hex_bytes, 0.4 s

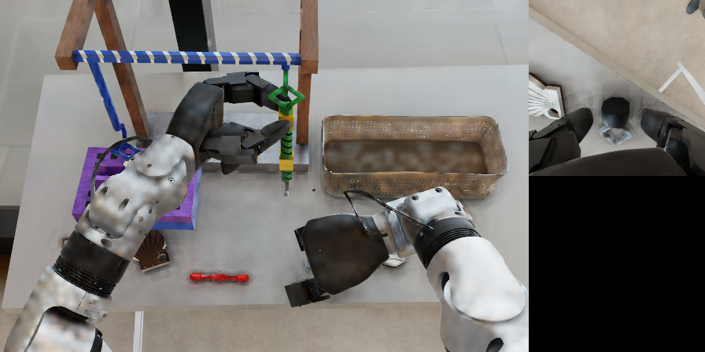R 63 686 306, -2 97 23, -83 11 -54, 44, tips -22 73 125, -21 125 117, -53 60 56. L 10 486 395, 100 2 -3, 3 -3 100, 16, tips 1 71 126, 1 94 129, 42 40 58. Camera 702, -2 83 55, 100 2 0

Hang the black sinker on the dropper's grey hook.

7FC7F5808808801800911800800800800800800800800800800800800800800800FFF800800800800800800800800800
